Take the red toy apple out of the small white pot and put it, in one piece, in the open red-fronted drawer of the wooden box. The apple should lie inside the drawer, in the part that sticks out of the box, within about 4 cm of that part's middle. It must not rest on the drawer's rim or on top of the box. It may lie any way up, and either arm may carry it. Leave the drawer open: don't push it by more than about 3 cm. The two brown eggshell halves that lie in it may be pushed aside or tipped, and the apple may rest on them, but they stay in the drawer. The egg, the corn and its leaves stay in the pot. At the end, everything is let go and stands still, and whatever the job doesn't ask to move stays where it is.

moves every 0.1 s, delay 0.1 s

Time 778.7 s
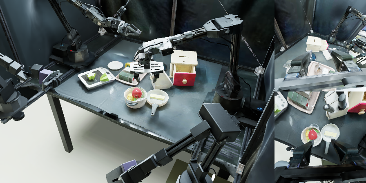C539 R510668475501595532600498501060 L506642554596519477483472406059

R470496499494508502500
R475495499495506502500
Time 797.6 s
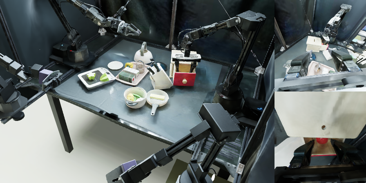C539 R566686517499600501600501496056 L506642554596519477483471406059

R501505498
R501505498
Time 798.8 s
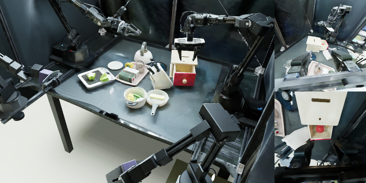C539 R567663516500600499600500496056 L506642554596519477483471406059

R496495503
R496496503
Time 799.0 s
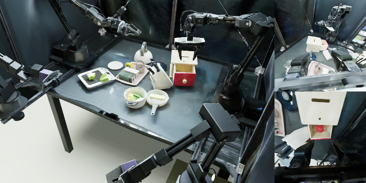C539 R567662516501600499600499496056 L506642554596519477483471406059

R496496502
R496496502
R496496502
R496496502
R496496502
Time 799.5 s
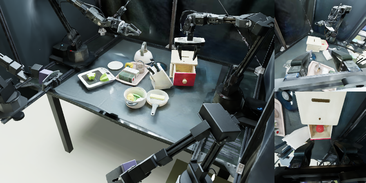C539 R567662516500600499600500496056 L506642554596519477483471406059

R497497502
R498499501
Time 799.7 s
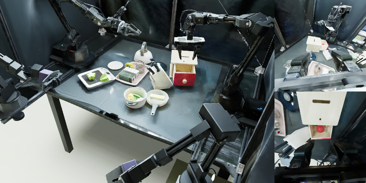C539 R567661517500600500600500496056 L506642554596519477483471406059

hold
hold
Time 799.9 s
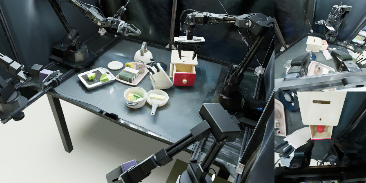C539 R567661517500600500600500496056 L506642554596519477483471406059

hold
hold
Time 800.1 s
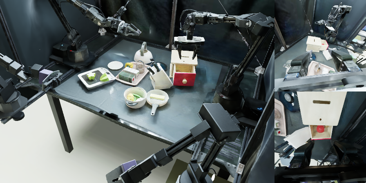C539 R567661517500600500600500495056 L506642554596519477483471406059

hold
hold
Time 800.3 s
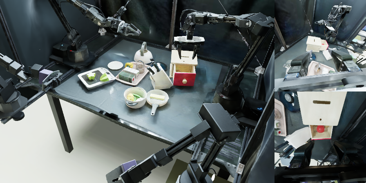C539 R566661517500600500600500495056 L506642554596519477483471406059

hold
hold
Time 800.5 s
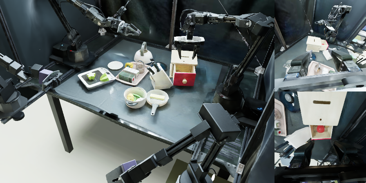C539 R566661517500600500600500495056 L506642554596519477483471406059

hold
hold
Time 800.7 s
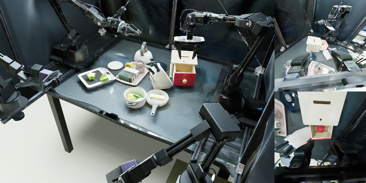C539 R566661517500600500600500496056 L506642554596519477483471406059

hold
hold
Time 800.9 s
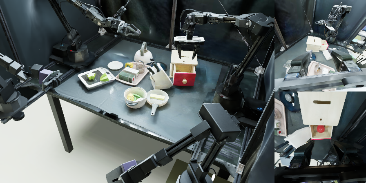C539 R566661517500600500600500496056 L506642554596519477483471406059

done
